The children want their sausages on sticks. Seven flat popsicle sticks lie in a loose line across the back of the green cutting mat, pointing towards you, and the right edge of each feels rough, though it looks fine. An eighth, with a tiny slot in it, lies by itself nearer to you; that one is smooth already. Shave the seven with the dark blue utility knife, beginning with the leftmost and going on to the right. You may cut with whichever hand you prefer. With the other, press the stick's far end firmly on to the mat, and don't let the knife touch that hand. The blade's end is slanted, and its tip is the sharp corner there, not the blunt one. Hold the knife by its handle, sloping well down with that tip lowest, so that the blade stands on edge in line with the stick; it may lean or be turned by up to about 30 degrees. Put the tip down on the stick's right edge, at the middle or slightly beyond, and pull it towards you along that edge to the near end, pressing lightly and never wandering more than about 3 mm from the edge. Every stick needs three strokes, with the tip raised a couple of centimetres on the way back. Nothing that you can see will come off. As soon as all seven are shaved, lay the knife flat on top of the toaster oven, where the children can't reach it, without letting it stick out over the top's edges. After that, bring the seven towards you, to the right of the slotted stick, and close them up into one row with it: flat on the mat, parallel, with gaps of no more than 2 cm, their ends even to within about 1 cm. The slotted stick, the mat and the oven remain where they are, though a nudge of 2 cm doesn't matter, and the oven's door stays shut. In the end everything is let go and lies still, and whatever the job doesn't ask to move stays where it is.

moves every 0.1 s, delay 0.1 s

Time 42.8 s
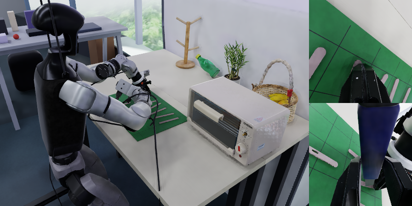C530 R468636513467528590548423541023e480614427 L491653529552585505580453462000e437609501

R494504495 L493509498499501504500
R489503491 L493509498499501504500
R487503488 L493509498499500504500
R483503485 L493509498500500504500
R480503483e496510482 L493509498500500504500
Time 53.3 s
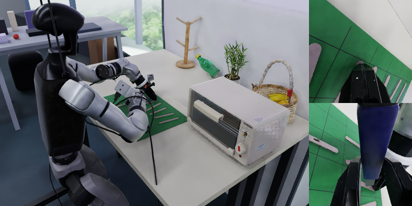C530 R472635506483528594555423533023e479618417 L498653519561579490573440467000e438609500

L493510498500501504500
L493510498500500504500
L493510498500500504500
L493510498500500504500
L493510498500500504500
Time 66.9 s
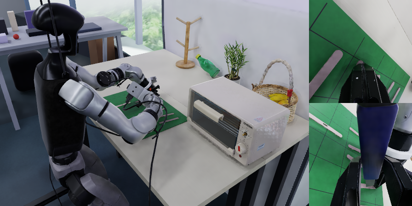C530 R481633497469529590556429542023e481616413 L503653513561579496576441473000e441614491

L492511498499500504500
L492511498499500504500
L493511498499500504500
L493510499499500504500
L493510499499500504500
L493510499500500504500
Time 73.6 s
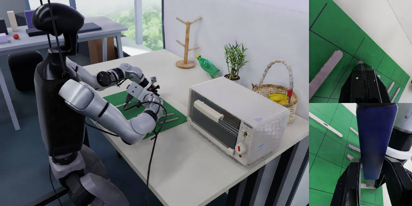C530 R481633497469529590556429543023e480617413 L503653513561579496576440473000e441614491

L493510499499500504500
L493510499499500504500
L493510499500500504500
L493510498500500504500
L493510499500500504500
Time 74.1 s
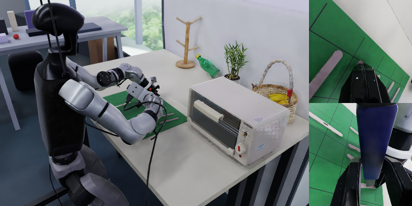C530 R481633497469529590556429543023e480617413 L503653513561579496575440473000e441614491

L493510498500500504500
L493510498499500505500
L493510499499500505500
L493511498499500505500
L493510499500500504500
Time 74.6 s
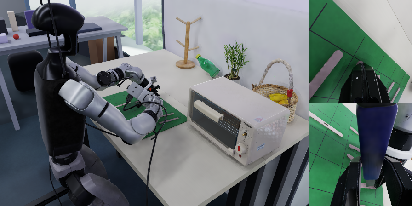C530 R481633497468529590556429543023e480617413 L503653513561579496576441473000e441614491

L493510499500500504500
L493510498500500504500
R500503500 L493510499500500504500
R500506501 L493510499500500504500
R501508500 L493510498499500504500
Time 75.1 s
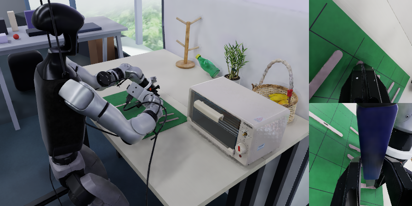C530 R481633497468529590555428543023e480617413 L503653513561579496576441473000e441614491

R500508498 L493510499499500504500
R498506495 L493510499499500504500
R495505494 L493510499499500504500
R491504490 L493510499500500504500
R488504487 L493510499500500504500
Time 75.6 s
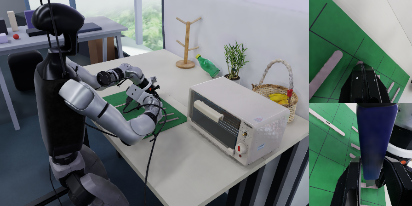C530 R480635496468528591555428542023e479618413 L503653513561579496576440473000e441614491

R484504484 L493510499500500504500
R482503482 L493510498500500504500
R481503482 L493510499500500504500
R482503482 L493510499500500504500
R485499487 L493510498499500504500
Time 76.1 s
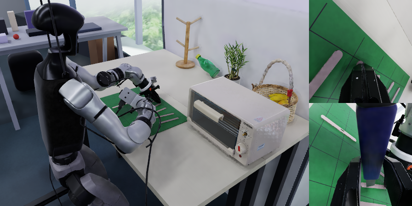C530 R473635489469528591555428542023e477619404 L503653513561579496576440473000e441614491

R488494492 L493510499499500504500
R495487499 L497504500500500502500
R501481502 L501497501500500500500
R507484500500501501490 L504490502
R509489497501501500490 L508484503
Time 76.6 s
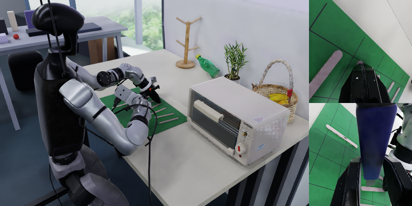C530 R471630488469529590554427542023e477617401 L503653513560580496576441473000e441613491

R511497494 L510481497503505498500
R513501492501501499490 L511481491506510497500
R514503492 L510487484508513497500
R512503493501501499490 L511490482507513497500
R511504494 L510492484506510497500
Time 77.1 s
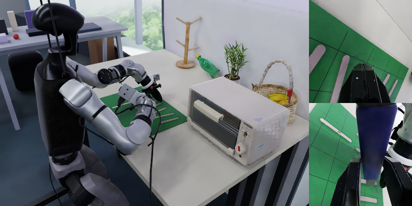C530 R475629486470528591553425541023e478616400 L505649509559581494573444461000e443611492

R508503495 L508493490505507498500
R507504495500502501490 L507495492504506497500
R505503496 L506498493504506498500
R506503496501502500490 L506499492504507497500
R506503497 L506500492503507498500
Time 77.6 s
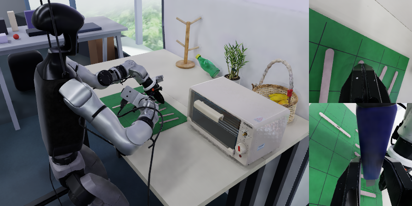C530 R478629485471527592552425539023e478616399 L506649505559581493568446450000e443611490

R506504496 L506500493503506498500
R505504497 L505499495503505498500
R503503497 L506495499502502497500
R503503498 L504495500
R502502498 L504495501
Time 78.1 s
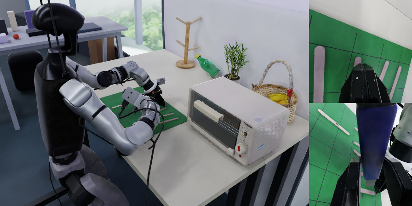C530 R479630484471527592552424538023e478616399 L507651502558581491564448443000e443611490

R502502498 L504494501
R502502498 L504494501
R501502498 L503494501
L503495501
L502496501
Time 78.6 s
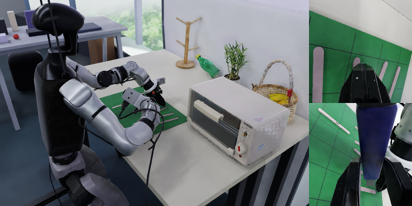C530 R479631484472527592553424538023e478616399 L507650502559580491563447443000e443611490

hold
hold
hold
L500504500
L501507500
R504500504 L500509500
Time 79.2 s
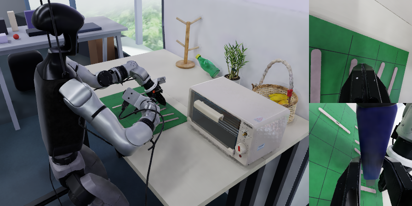C530 R479631483472527592553424538023e478616399 L508650502560579491562446443000e443611490

R509500507 L499510501
R512503509 L498508501
R510506507 L497509500
R505505505 L497507500
R503506503 L497507500501500502500
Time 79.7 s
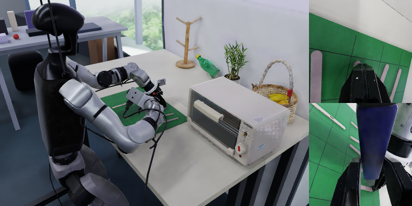C530 R483631486473527592553424538023e479616402 L508652502560579491562446444000e443611491

R502506503 L496507500
R502508503 L496508499500500503500
R501505503 L496507498
R500502502 L494509498500501504500
R499499502 L492511498500501504500
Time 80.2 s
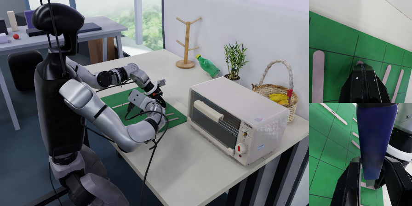C530 R484634487472527592553425538023e479617404 L508653502560580491563446444000e443611491

R499499502 L492512498500501505500
R499499502 L493511498500501504500
R499499502 L492512497500501505500
L493511497500501504500
L492511497500501504500
